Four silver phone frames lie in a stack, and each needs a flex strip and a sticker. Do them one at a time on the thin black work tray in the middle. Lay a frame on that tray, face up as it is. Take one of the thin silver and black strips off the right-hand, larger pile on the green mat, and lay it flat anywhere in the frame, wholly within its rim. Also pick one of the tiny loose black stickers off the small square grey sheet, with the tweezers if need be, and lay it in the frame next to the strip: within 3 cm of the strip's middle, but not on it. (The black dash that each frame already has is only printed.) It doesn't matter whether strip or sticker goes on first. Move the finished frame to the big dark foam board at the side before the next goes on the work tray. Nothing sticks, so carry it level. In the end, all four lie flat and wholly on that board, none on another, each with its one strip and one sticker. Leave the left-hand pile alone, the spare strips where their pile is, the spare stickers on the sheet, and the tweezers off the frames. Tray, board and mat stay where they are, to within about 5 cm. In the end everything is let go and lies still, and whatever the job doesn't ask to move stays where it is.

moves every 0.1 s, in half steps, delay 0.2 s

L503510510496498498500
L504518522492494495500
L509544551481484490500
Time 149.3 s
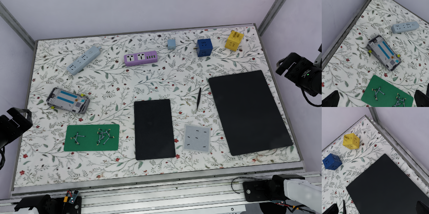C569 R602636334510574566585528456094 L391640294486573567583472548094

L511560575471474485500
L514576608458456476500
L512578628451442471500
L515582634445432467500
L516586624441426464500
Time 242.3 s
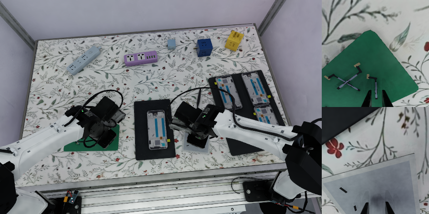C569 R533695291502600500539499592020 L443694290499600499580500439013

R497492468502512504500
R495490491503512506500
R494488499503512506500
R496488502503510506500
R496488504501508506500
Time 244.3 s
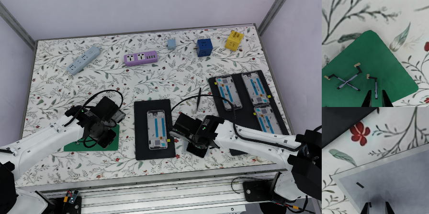C569 R533695284502600500544499590020 L443694290499600499580500439013

hold
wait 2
R496500496 L498506498498500502500
R493500489 L496512498496500502500
R493500489 L494518495494500503500
R495500489 L495522493491500505500
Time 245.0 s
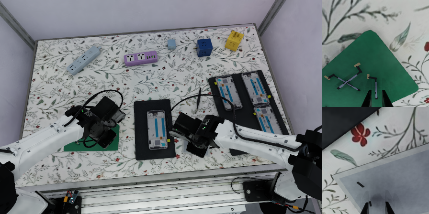C569 R533695284502600500544499590020 L443694290499600499580500439013

R501506488 L497522494491500505500
R507514487498500496500 L497520494494500503500
R511520487497502494500 L497522492494500503500
R513526485495502491500 L495526491491500505500
R515532485495502489500 L495526491491500505500
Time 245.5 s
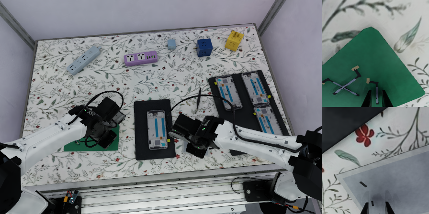C569 R532695283502600500543499590020 L442697290497600496580500440013

R518538484493500487500 L495526491491500505500
R520544482491500485500 L495526489491500505487
R522552480492500483500 L495528489491500505487
R522546482491500485500 L497518494496500504495
R520538484493500487500 L498504498498500502500
R518536484493500487481 L498496498498500502504
R520536484493500487481 L498486498
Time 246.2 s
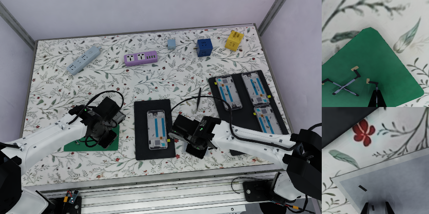C569 R533697283504600499543499590020 L442697290497600496580500440002

R515526487497502492490 L498472498
R511514489498502496500 L500456498498498502500
R509504491500502500505 L520436506500490500500
R507494491502500502505 L542420518506482497500
R505476492504500504505 L582430528508468497500
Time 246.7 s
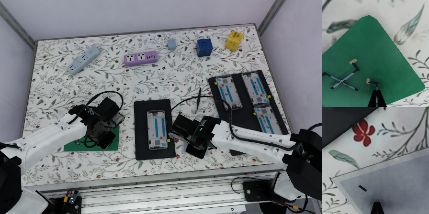C569 R533697283504600499543499590001 L441695288495600492580499440002

R503460494503500506505 L612450527506458497500
R509460491504526504505 L644474526504444498500
R517468486502552502500 L658492527502432500500
R524478484500584500500 L664492530504422498500
R528484481500604500500 L666486532504418496500
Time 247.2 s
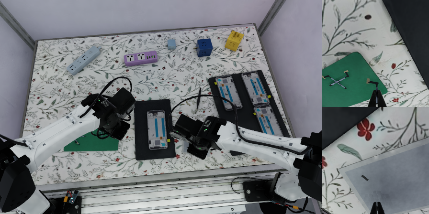C569 R533692282501600500550499587002 L462688296497600497591501459002

R534490477498618498500 L654484527504422496500
R534490477498624498500 L643484522502430498500
R534490477498618498500 L606500508498446502500
R532492477498612498500 L573514497496460504500
R526496480496580498500 L530522483493474505500
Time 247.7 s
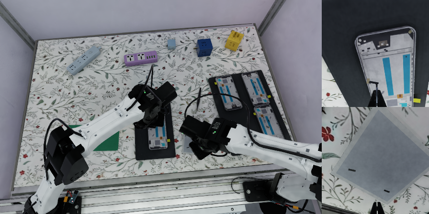C569 R537688280500600500591499541002 L494688305502600502600498497002

R519500486496550498500 L510518481495484506500
R513504489498526498500 L505502484498492502500
R513506489498514498500 L507496487
R513506491498508498500 L507496487
R511504491 L507496487
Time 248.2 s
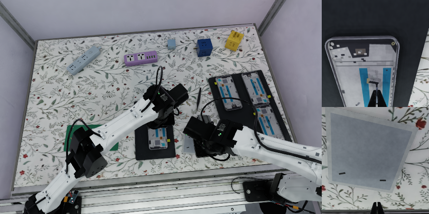C569 R539687278500600500600500509002 L497693305499600499600501507002

R507502495 L509494489
R504500496 L511492489
L509492491
L509492493
L507492495
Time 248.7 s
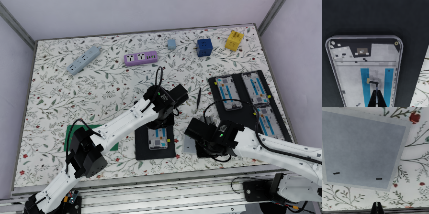C569 R540688278501600499600499507002 L497693304498600499600502508002

L504492498
L502492502
L500492502
L500492502
L502492502
L502494502
L502494500
L502494500
L502494500
L502494502
L502494502
L502494502
L502494502
L502494500
L502494500
L502494502
L502494502502500498511
L502492502502500498511
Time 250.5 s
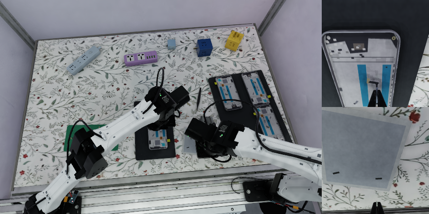C569 R540688277501600499600499507002 L498693303498600499600502508002

L500494500502500500508
L500494500
L502482502502500496500
L504468504505500494500
L504456504505500494500
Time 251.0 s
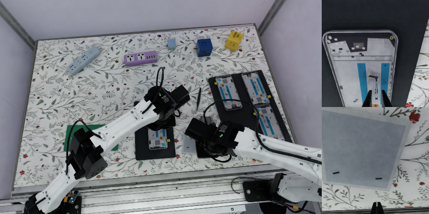C569 R540688277501600499600499507002 L498692303499600499600501508012

L502452502
L492438501
L476430500
R489498505 L439444506495500506540
R479496510 L402472513493500509540
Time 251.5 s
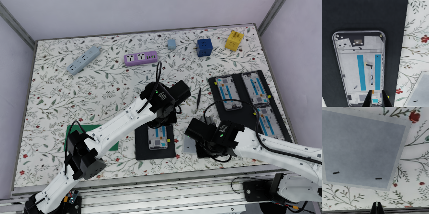C569 R540688277501600499600499507002 L500682304505600504600495508012

R449496527 L351514524486500517540
R417496544 L337514547495500508540
R381498565 L341510563502502498536
R364500576504500504500 L345512564504504496518
R354502581503500506500 L353518562504508496500
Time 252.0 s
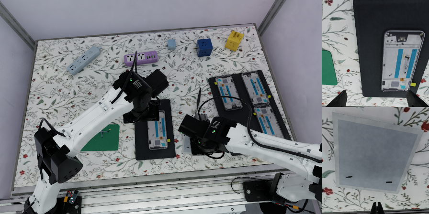C569 R531687282501600499600499507002 L474674307499600498599501511090

R354502581505502507500 L352524556502510500500
R362504575504502504500 L365528547500510502500
R375508568502502502500 L380526541500510502500
R409518552 L413524530500510502500
R436530536497502492500 L438522520498510502500
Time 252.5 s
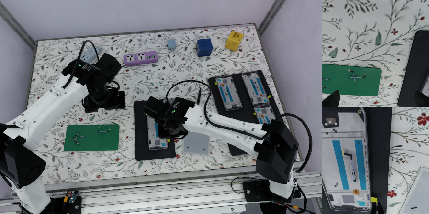C569 R501687298495600503599505509002 L445673316500600500599500512092

R474536516493502487500 L465522511498510502500
R491536505493502487500 L480522504498508502500
R506526499495504489500 L486522501
R504514500497504494500 L488522501
R495506506 L488520501
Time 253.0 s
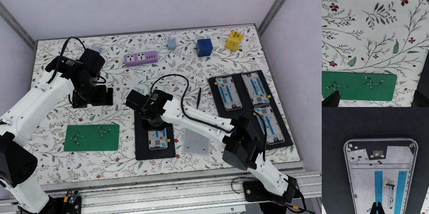C569 R494692302499600500600501509002 L439673319501600500600499508092

R491506507 L488522501
R493510505 L488518501
R493514505 L492512503
R495512506 L496508504
R495508506 L498508500
